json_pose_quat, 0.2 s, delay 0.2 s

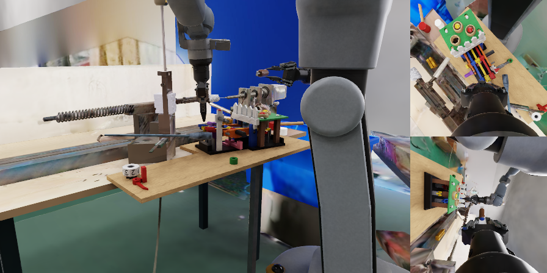R 255 -217 248, 62 78 6, -15 4 99, 25. L 381 41 113, 0 -11 -99, -42 90 -10, 0. Camera -71 926 307, 44 -86 -25, -89 -45 0
{"right": {"position": [0.255, -0.217, 0.248], "rotation": [0.287, 0.179, 0.663, 0.668], "gripper": 0.025}, "left": {"position": [0.381, 0.041, 0.113], "rotation": [0.013, 0.216, -0.975, 0.054], "gripper": 0.000}}

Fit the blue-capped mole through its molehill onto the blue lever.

{"right": {"position": [0.258, -0.214, 0.254], "rotation": [0.291, 0.066, 0.699, 0.650], "gripper": 0.000}, "left": {"position": [0.382, 0.041, 0.114], "rotation": [0.013, 0.217, -0.975, 0.053]}}
